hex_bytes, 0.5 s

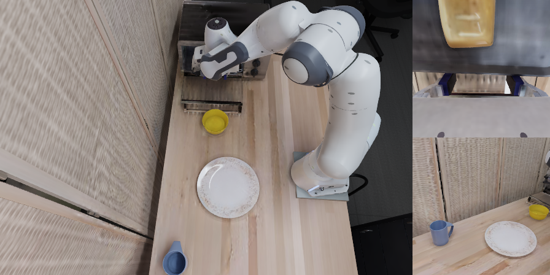R 36 966 753, 0 100 2, 100 0 -3, 78. Camera 1084, 0 91 42, 100 0 0

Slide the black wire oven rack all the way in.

A0D8317DC81E95580D000
